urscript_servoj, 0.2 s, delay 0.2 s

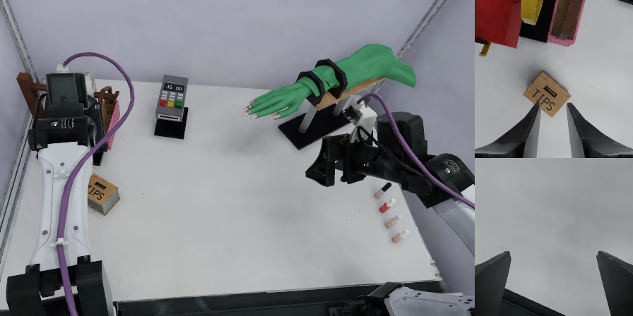R joints 25 68 76 -50 -2 11, 278 -157 266, 66 36 -66, 33 -93 -18, 88. L joints 8 81 77 -41 3 -2, 369 352 219, 70 5 -72, 12 -99 4, 28. Camera -118 200 859, 56 -21 -80, -11 -98 18
servoj([0.4384, 1.1928, 1.3348, -0.8765, -0.0388, 0.2000]) # right
rq_move(0) # right
servoj([0.1412, 1.4220, 1.3477, -0.7232, 0.0602, -0.0323]) # left
rq_move(172) # left

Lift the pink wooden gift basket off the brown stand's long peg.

servoj([0.1661, 1.5526, 1.5146, -0.6661, 0.2069, 0.1271]) # left
rq_move(173) # left
